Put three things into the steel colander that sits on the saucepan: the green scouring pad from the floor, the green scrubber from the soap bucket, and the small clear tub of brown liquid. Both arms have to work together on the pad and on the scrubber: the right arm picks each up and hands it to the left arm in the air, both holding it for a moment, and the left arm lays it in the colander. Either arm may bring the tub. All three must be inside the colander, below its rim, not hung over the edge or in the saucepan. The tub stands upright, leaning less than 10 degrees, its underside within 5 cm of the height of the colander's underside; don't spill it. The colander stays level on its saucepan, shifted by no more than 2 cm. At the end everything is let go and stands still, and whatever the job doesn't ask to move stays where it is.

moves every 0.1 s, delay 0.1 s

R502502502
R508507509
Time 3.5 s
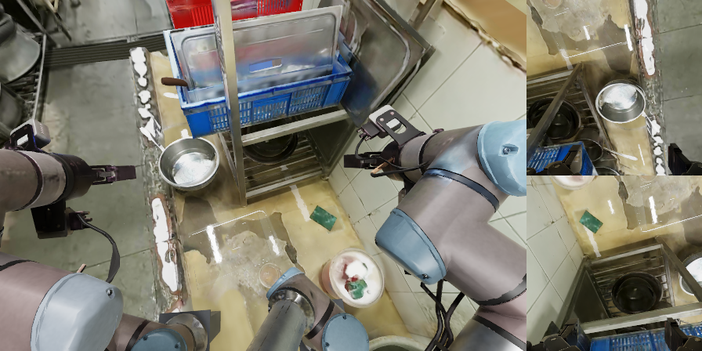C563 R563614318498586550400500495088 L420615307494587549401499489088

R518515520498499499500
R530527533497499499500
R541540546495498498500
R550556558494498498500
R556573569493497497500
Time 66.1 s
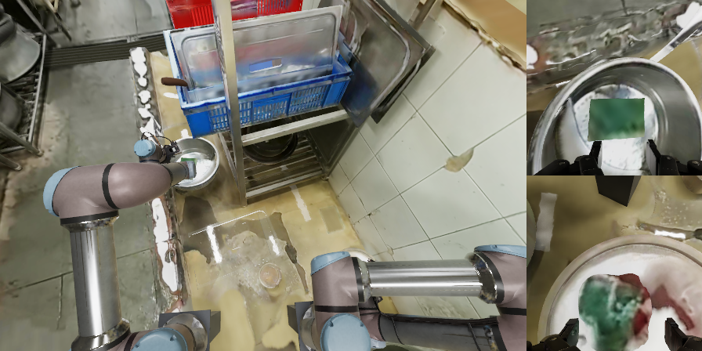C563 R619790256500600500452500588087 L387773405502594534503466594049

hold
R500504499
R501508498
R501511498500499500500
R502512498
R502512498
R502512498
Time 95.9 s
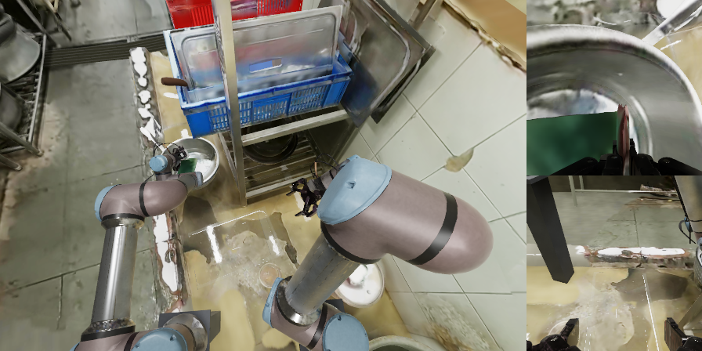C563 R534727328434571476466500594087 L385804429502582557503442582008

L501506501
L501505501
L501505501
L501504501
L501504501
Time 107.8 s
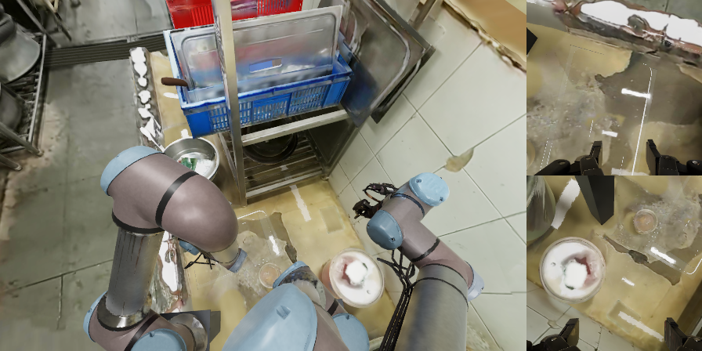C563 R595693300500600500422500563087 L455768315489599502445492583048

L512511498499493497500
L520520497498489495500
L528528495496484493500
L536536493495479492500
L543543490493475491500
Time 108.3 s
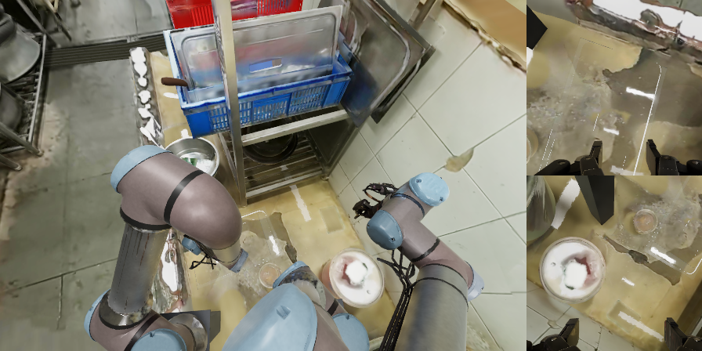C563 R595693300500600500422500563087 L460773314493600499436496577048

L548550486491471490500
L552555482489468490500
L555560477487465490500
L556563472485463491500
L556566467483461492500
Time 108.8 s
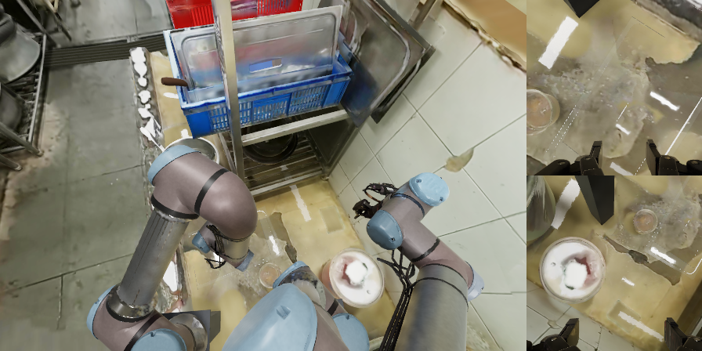C563 R595693300500600500422500563087 L475789309506599489415511552048

L555567462481460493500
L552567457479459494500
L549566453477460496500
L544564450476460498500
L540561448475462499500
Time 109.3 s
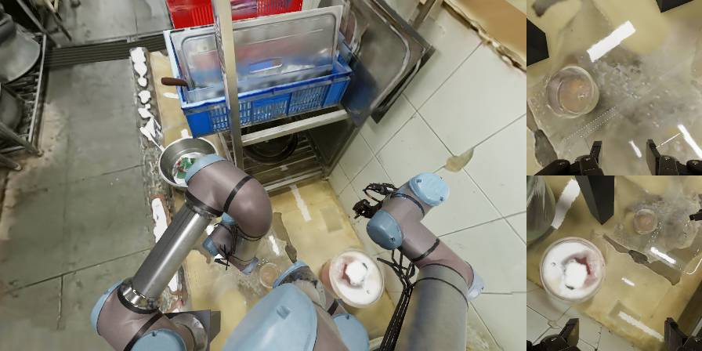C563 R595693300500600500422500563087 L491808297520594474403523509048

L535557447475464501500
L530553447475466502500
L524548448476469503500
L519542451478473503500
L515536455480476504500
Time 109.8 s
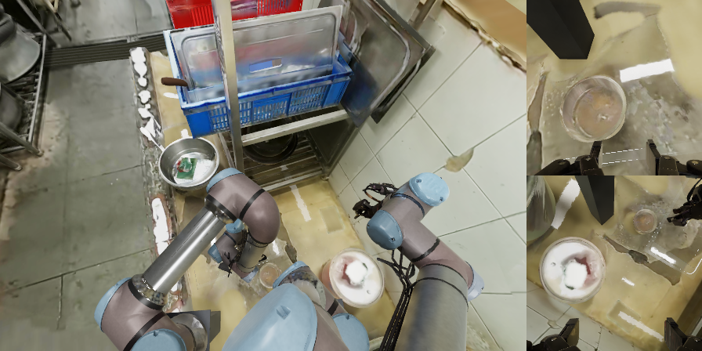C563 R595693300500600500422500563087 L501824281531586460407519469048

L511530461482480503500
L508524468486484503500
L505517477489489502500
L503511485493493502500
L502507491496496501500
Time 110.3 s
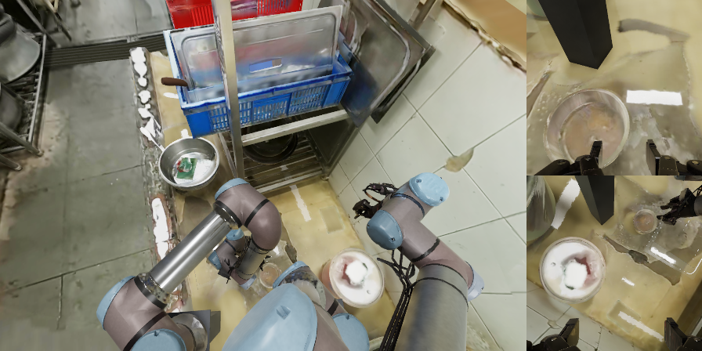C563 R595693300500600500422500563087 L503832271536580453414510450048

L501504495
L500503498
L500502499
hold
hold
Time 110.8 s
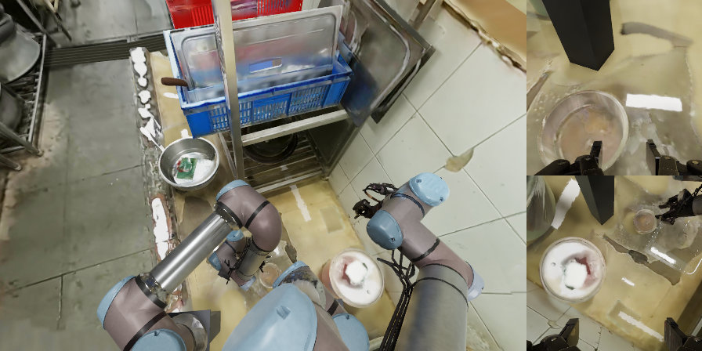C563 R595693300500600500422500563087 L504833270537580452415508449048

hold
L503504495
L506506491
L508508487
L509509485
L508507488
L507508489500500500494
L506508490500500500494
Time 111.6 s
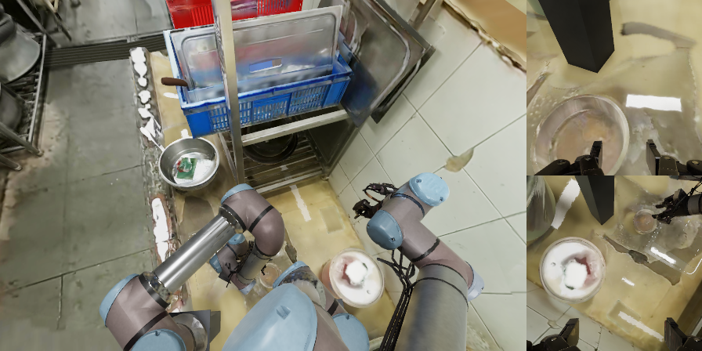C563 R595693300500600500422500563087 L506835267537580452415508449048

L506509491500500500494
L506509491
L505508492
L504508493
L504508494
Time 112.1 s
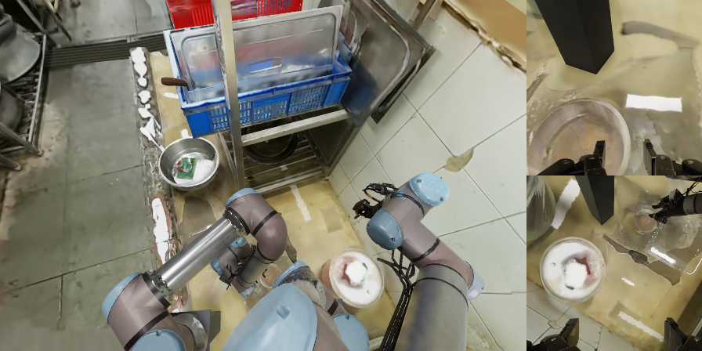C563 R595693300500600500422500563087 L508837264537580452415508449042

L503508495
L503508496
L502508496
L502507497
L502506497
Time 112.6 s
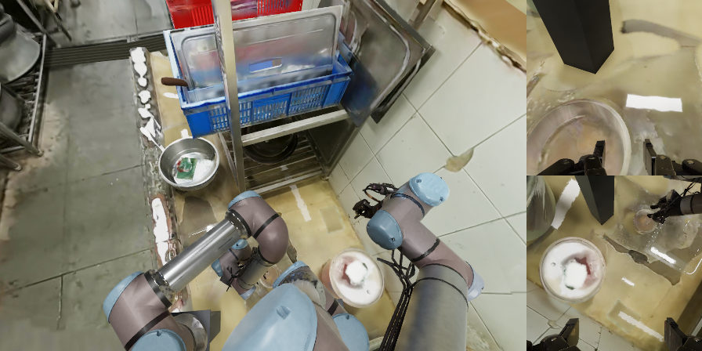C563 R595693300500600500422500563087 L509840263537580452415508449042

L501505497
L501505497
L501504498
L501504498
L501504498
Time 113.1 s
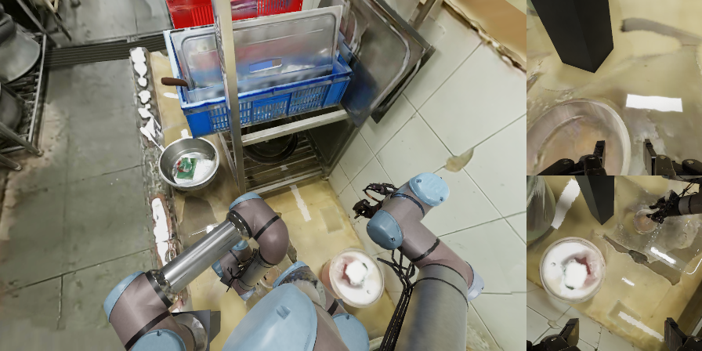C563 R595693300500600500422500563087 L509841262537580452415508449042

L501504498
L501504498
L501504498
L501504498
L501504498
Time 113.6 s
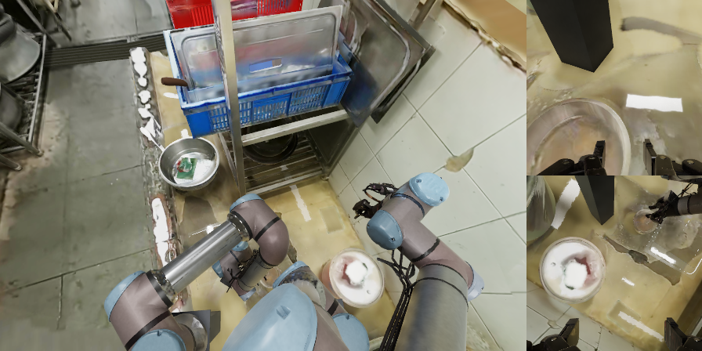C563 R595693300500600500422500563087 L509842262537580452415508449042

L501504498
L502504498
L501503498
L501502499
hold
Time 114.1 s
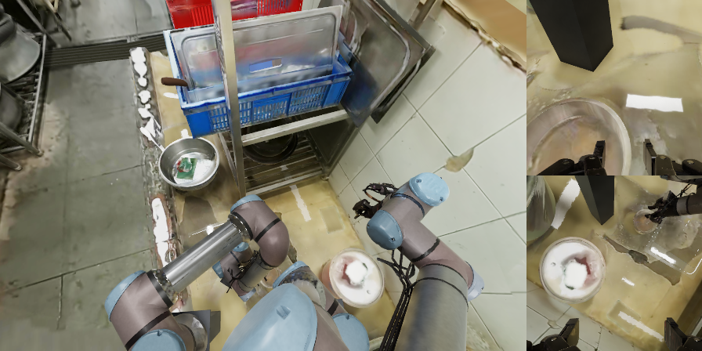C563 R595693300500600500422500563087 L509843261537580452415508449042

hold
hold
L500500500500500500460
L500500500500500500460
L500500500500500500460
hold
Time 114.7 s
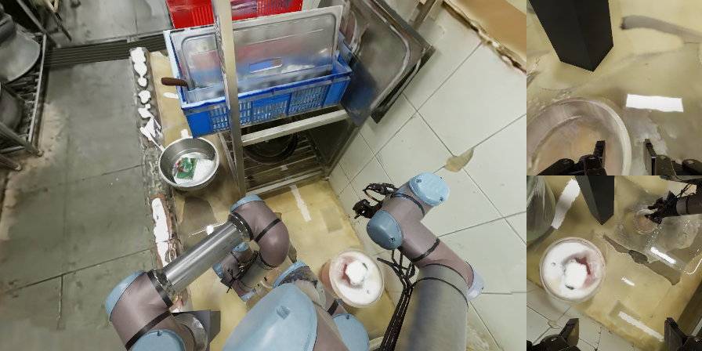C563 R595693300500600500422500563087 L510843261537580452415508449033

L500500500500500500467
L500500500500500500481
L500500500500500500494
L500500500500500500494
L500500500500500500494
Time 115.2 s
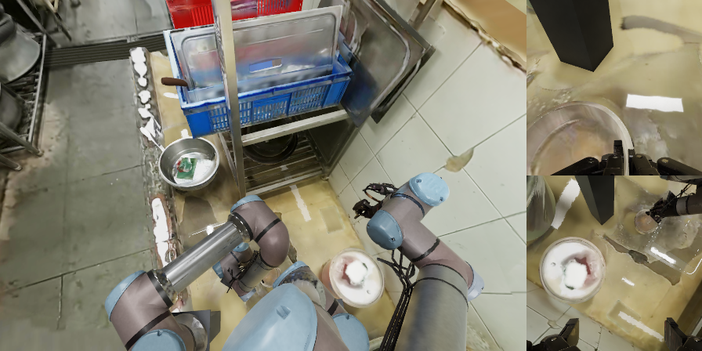C563 R595693300500600500422500563087 L510843261537580452415509449006

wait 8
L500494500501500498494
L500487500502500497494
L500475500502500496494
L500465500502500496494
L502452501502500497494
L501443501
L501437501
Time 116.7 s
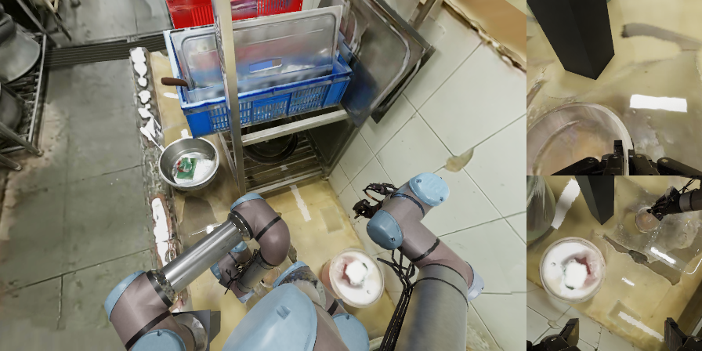C563 R595693300500600500422500563087 L509834261539579453415512449006

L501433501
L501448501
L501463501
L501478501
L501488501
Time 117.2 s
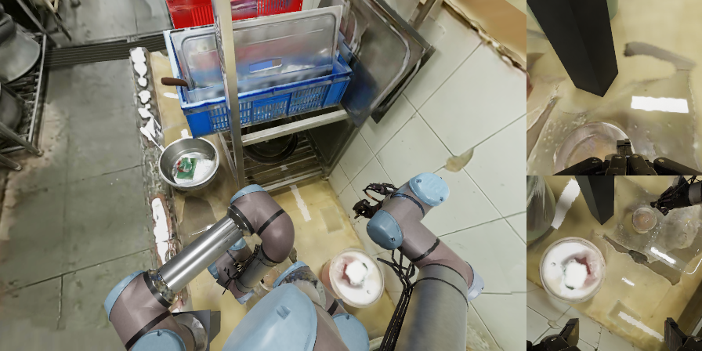C563 R595693300500600500422500563087 L510819261540579454415513449000

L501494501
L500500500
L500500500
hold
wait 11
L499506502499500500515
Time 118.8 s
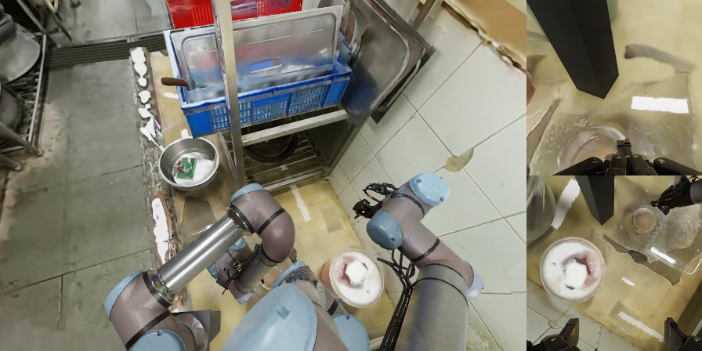C563 R595693300500600500422500563087 L510818261540579454415513449000

L498511503498500500515
L496515505497500500515
L496517506497500500515
L496517506497500500522
L496516505497500500515
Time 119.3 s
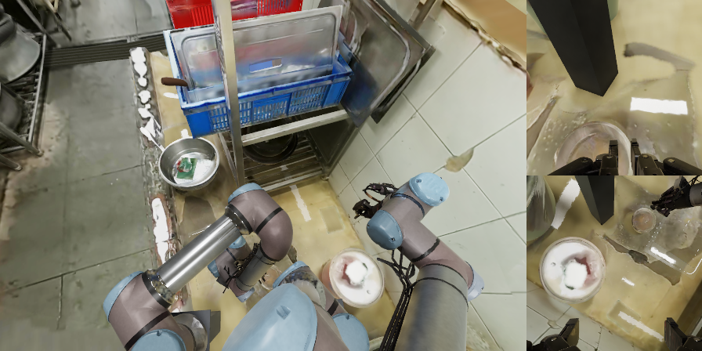C563 R595693300500600500422500563087 L509822262540578452415512449015

L496515505497500500515
L496514504498501500515
L497513504498501500507
L497512504
L498510503
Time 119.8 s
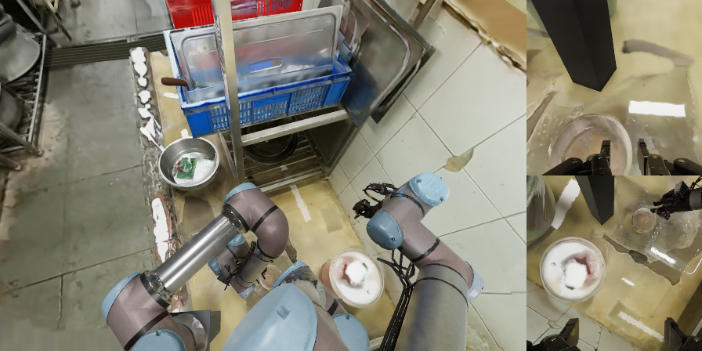C563 R595693300500600500422500563087 L508826263539577450415510449030

L498509503498500500515
L498508503498500500515
L498507502498500500515
L498507502499500500515
L498506502499500500507
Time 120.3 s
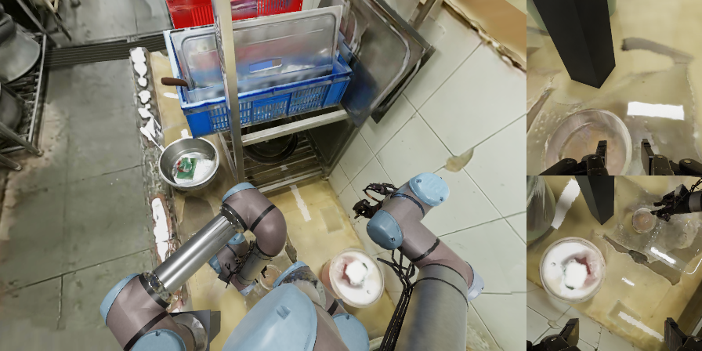C563 R595693300500600500422500563087 L508829264539576449415509449045

L498506502
L498505502
L498504502
L499504501
L499504501
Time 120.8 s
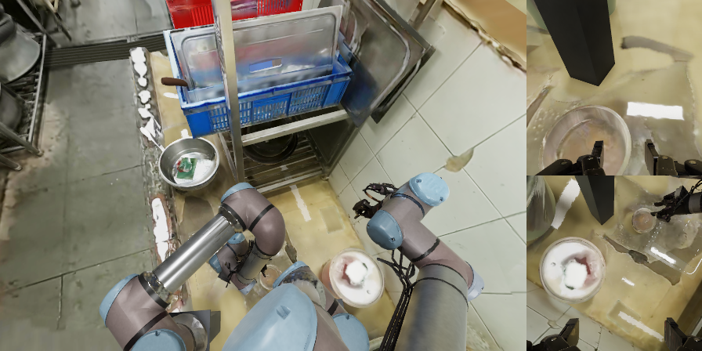C563 R595693300500600500422500563087 L507830265539576448414509449045

L499504501499500500500
L499504501
L499504501
L499504501
L499504501
